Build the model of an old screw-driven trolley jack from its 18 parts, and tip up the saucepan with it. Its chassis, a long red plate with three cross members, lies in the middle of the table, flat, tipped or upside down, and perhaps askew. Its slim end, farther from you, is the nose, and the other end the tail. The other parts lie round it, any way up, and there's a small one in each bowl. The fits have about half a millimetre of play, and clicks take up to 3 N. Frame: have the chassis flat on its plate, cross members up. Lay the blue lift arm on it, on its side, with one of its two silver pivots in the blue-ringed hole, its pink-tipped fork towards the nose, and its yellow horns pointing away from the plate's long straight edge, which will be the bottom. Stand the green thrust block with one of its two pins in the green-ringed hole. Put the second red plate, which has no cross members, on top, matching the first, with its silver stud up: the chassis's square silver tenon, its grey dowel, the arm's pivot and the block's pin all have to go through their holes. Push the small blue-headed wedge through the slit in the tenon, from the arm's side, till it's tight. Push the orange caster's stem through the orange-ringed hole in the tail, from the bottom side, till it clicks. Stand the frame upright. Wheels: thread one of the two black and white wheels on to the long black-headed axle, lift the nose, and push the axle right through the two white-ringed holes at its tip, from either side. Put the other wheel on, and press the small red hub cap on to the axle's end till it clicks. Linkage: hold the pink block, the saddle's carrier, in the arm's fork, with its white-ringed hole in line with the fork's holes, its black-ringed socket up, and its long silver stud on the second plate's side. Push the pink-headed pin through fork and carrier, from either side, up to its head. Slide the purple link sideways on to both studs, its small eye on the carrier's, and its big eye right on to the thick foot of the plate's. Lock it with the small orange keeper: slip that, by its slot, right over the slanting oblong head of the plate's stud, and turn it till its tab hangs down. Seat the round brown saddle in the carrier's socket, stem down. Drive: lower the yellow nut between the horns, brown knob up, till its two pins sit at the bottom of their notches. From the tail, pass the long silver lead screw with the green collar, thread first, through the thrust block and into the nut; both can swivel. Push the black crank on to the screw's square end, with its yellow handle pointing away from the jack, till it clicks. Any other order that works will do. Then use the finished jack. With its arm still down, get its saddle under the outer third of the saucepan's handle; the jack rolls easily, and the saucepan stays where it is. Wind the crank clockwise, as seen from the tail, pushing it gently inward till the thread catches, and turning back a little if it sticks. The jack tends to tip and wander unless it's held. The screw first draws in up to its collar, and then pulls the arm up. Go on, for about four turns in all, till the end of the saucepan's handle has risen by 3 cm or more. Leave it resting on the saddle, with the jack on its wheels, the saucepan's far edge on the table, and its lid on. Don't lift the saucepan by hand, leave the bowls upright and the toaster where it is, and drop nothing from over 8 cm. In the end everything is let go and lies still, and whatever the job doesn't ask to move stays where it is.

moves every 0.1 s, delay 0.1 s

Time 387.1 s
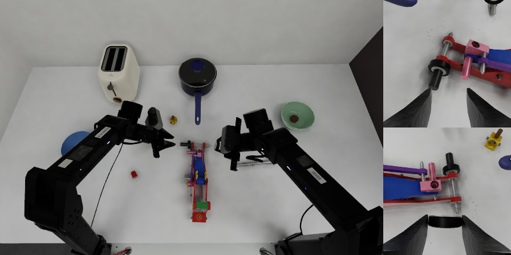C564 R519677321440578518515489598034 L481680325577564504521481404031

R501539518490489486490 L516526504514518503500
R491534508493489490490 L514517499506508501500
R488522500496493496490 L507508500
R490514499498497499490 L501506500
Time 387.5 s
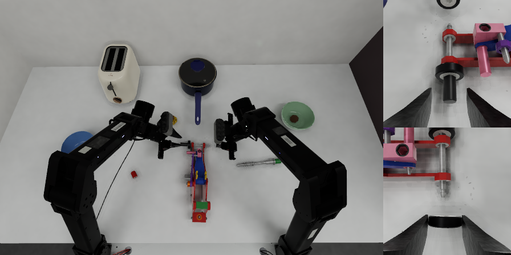C564 R520691328453588503503498600034 L487688328575566500500500400031

R494505500 L499505498
R498503500 L499505497
L499505497
L499505497
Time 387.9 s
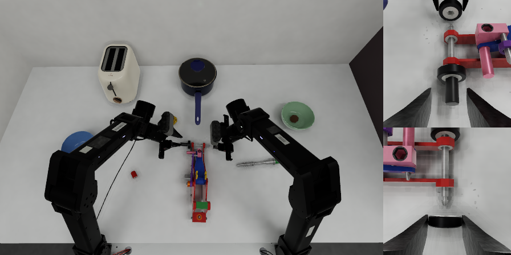C564 R518693328453588502501499600034 L487688328575566500499501400031

L499504498
L499503499
hold
hold
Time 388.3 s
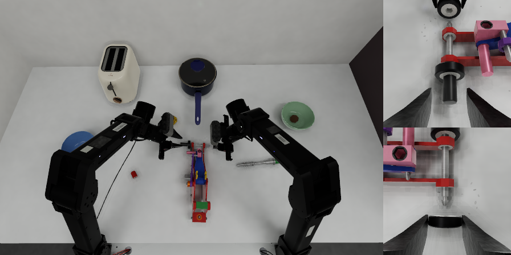C564 R518694328453588502501499600034 L487689328575567499500500400031

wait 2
L502503499
L505506500
L508508500
L509506501500500500500
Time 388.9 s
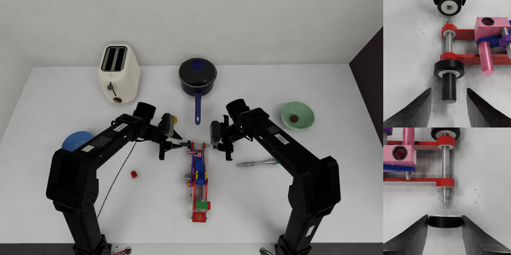C564 R518694328453588501501499600034 L487691327574567499500498400031

L508505501
L507504501
L505502502
L506502502
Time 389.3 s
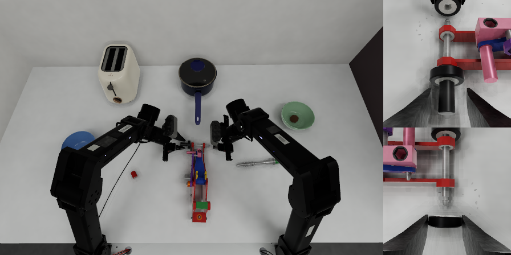C564 R518694328453588501501500600034 L490693327574567498500497400031

L506504501
L505503501
L503500501501500499470
L502499501501500499470
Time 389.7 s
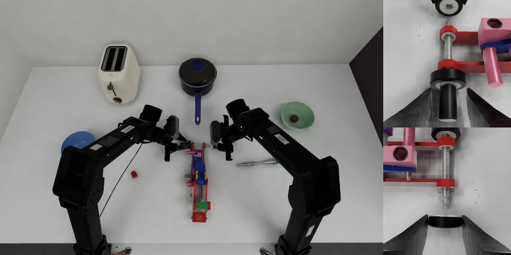C564 R518694328453588501501500600034 L491694327574567498500497400024

L502499501501500499484
L502499501500501499488
L501499500500501500488
L501499500500501500488
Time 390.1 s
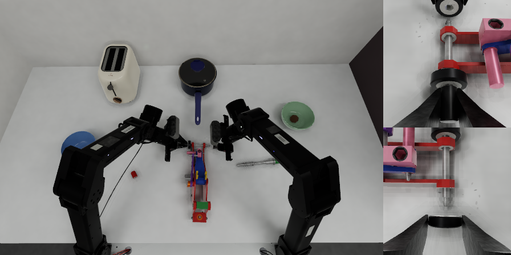C564 R518694328453588501501500600034 L491694327575567498500497400014

hold
hold
hold
hold
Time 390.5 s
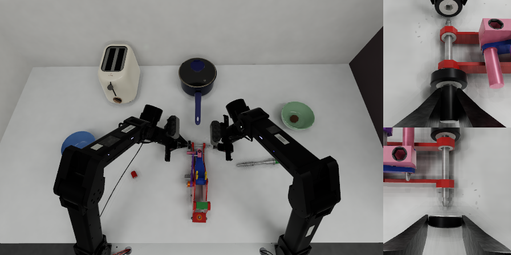C564 R518694328453588501501500600034 L491694327574567498500497400014

L500500500501500496490
L500501501501500493490
L499501500501500489490
L499502500501500486490
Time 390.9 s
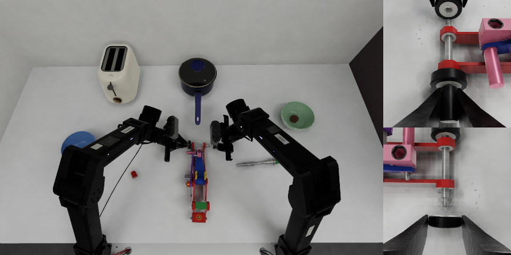C564 R518694328453588501501500600034 L491695327579561499499499400014

L499502500501500487490
L500502500501500490490
L500502500500499496490
hold
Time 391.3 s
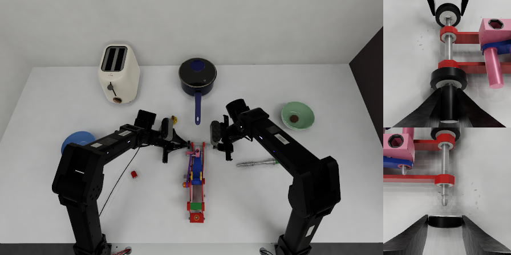C564 R518694328453588501501500600034 L491695327586550499499501400014

hold
hold
hold
hold
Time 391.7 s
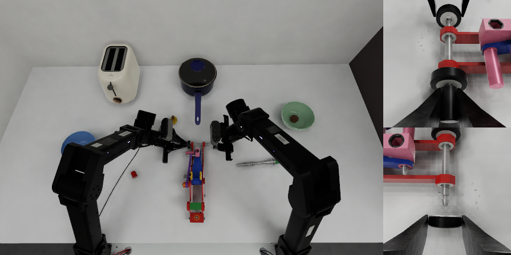C564 R518694328453588501501500600034 L491695327587550500499500400014

hold
hold
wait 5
R499499500501499498490
R499497500501499497490
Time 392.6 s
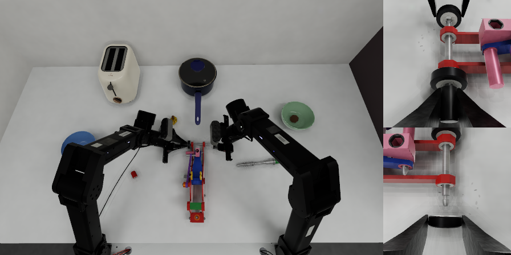C564 R518693328453588501501499600034 L491695327587550500499501400014

R500497500501499496490
R500497499501499495490
R500499500501499496490
hold
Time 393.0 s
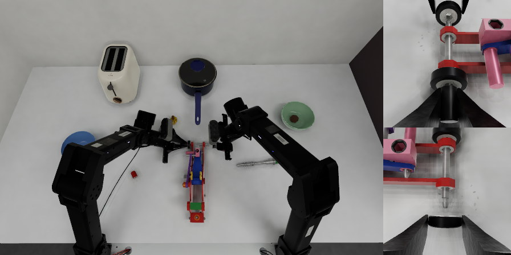C564 R517692328456590501500498600034 L491695327587550500499501400014

R502501500
R502501500
R502501500
hold
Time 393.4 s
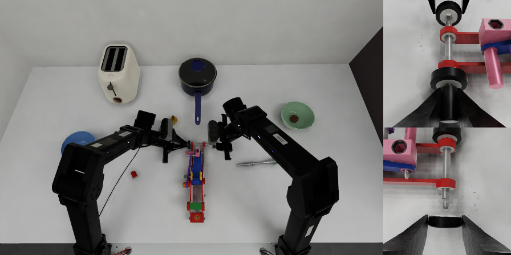C564 R517692328457590502500498600034 L491695327587550500499501400014

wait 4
R499499500
R498498500
R498499500
R497499501
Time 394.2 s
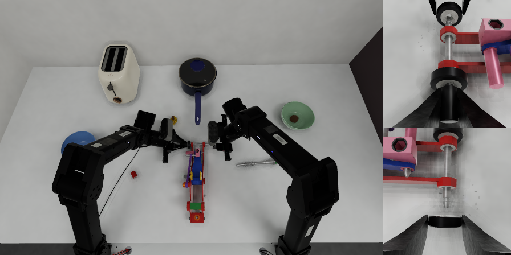C564 R517693327458591501499498600034 L491695327587550500499501400014

R497499501
R496499501
R495500501
R495500502
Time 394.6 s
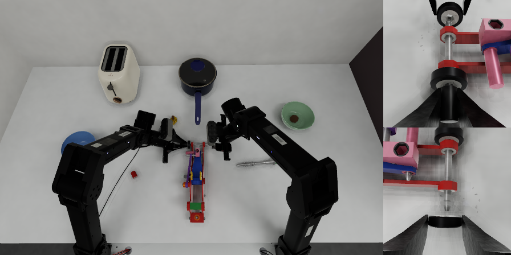C564 R516692327458591502499498600034 L491695327587550500499501400014

R494501502
R494501502
R495501501
R496501502
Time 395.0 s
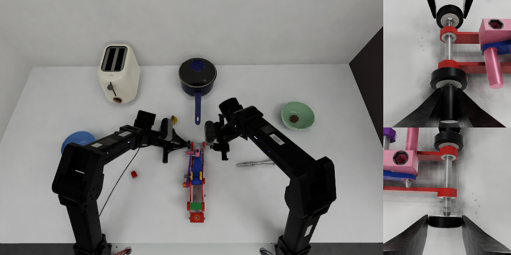C564 R515692327458591502499498600034 L491695327587550500499501400014

R496500502
R497500501
R498500501
R498500501
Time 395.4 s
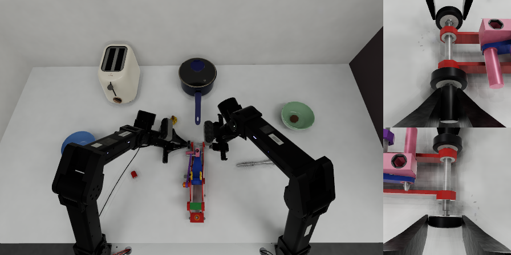C564 R514692327458591502499498600034 L491695327587550500499501400014

R498500501
hold
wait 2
R497500500
R494500500
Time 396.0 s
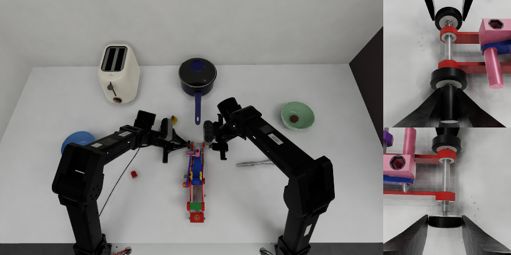C564 R514692328458591502500498600034 L491695327587550500499501400014

R493501500
R492501500
R493500500
R495500500
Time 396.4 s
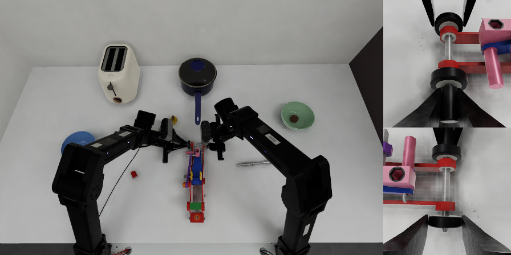C564 R511693328457590502499498600034 L491695327587550500499501400014

R496500500
R497500500
hold
hold
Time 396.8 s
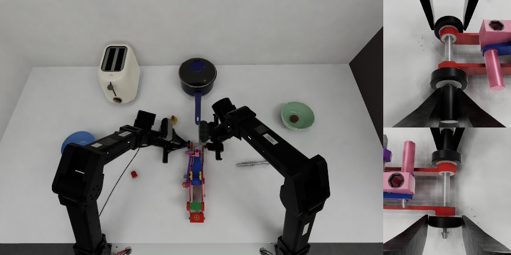C564 R510693328458591502500498600034 L491695327587550500500500400014

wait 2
R499500500
R498500500
R497499500500500501490 L501499500500501499490
R496498500501499502490 L502498500
R494498500 L503498499
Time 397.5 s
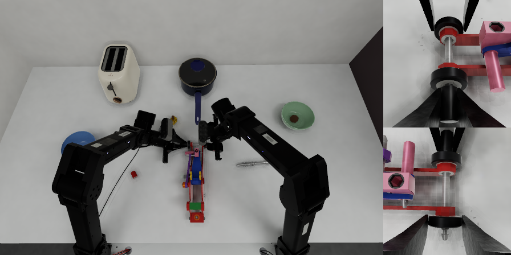C564 R509693328458591502500498600034 L491695327587550500500500400014

R492497500501499503490 L503497499501502498490
R493497500501499503490 L502497500
R494497500500499503490 L503497500
R496498500 L501498500
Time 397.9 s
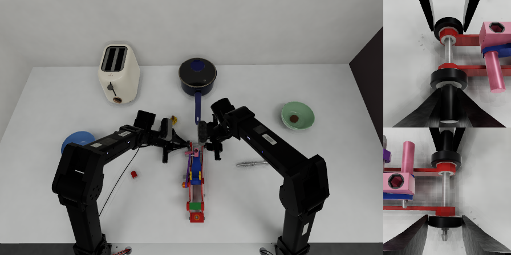C564 R509693328458591502500498600034 L491695327587550500500500400014

R498499500500499502490 L500499500501500499490
R499499500500500501490 L500499501
R501500500 L499500501
hold
hold
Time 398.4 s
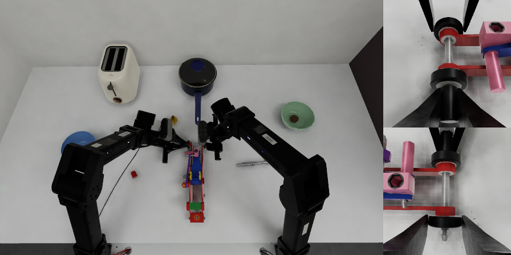C564 R509693328458590502500498600034 L491695327587550500500501400014

hold
hold
hold
hold
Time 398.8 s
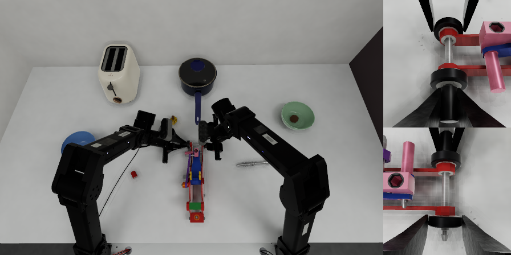C564 R509693328457590502500498600034 L491695327587550500500501400014

hold
hold
hold
hold
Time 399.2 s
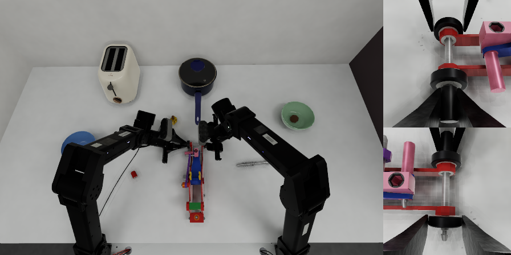C564 R509693328457590502500498600034 L491695327587550500499501400014

R500500500500500499514 L501500500499500500518
R500500500500500499513 L500500500499500500518
R500500500500500499511 L501498499500500500513
L503493500
L503493500
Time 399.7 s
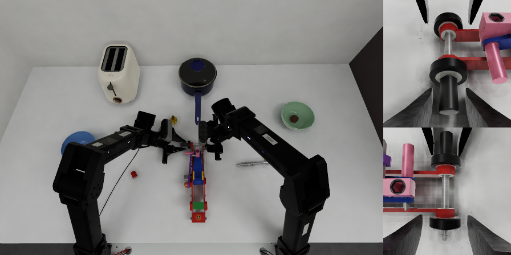C564 R509693328457590502500497600045 L490697327586551500500499400029

L502494500
L502494500
L502494500
L502495500
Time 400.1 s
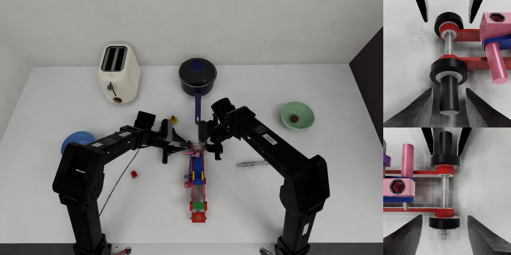C564 R509692328457590502500497600045 L491697327586552500500500400029

L502496500
L502496499
L501497499
L501498500
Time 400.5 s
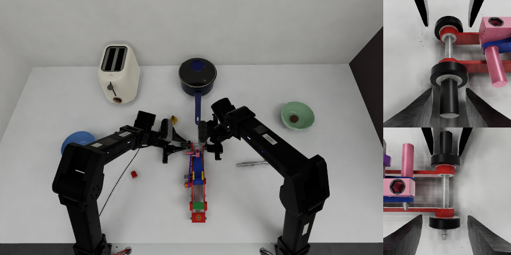C564 R509693328457590502500497600045 L491696327586551500500500400029

hold
hold
R504494499 L495497500
R508488499 L489494500
R519473496499507500500 L475487498501499506500
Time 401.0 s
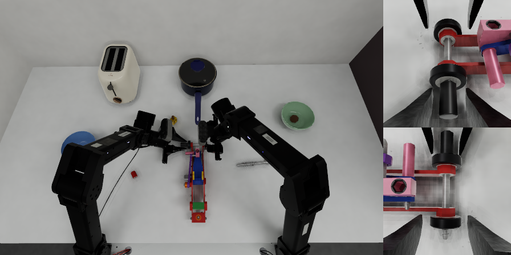C564 R510692327458591501500499600045 L490695327586550500500500400029

R528458494500514499500 L465482496503497511500
R546457482499529498500 L459483484508498526500
R559465470497541497500 L457487472511499539500
R566471464497548499500 L459492462511504546500
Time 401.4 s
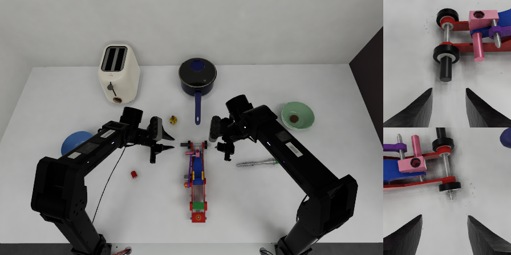C564 R526677321463592513531499595045 L476686322570571508501510401029

R566474465499550500500 L460496459510508547500
R565477464500550502500 L461499459510513546500
R565479464501549503500 L462499461511516544500
R557481468501542502500 L464499464513520542500
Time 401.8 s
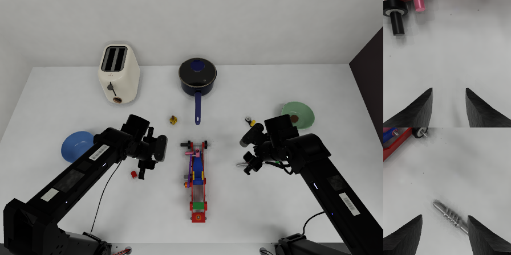C564 R551667307477592533581500558045 L465683307523596515476520405029

R548483473501535502500 L465498466514522541500
R532489481501523501500 L467499470515524540500
R521492487501515500500 L469500473516525538500
R510496494501507500500 L472502478518525536500
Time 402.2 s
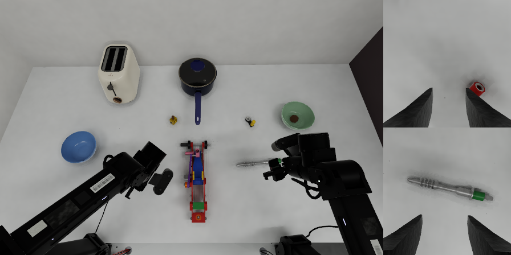C564 R564662299488591539596501528045 L455683294483593532438516423029

R505497498501503500500 L474503482519526534500
R502498500 L479508493518521528500
R501498500 L483513501516515523500
R501498501 L490512507511508513500
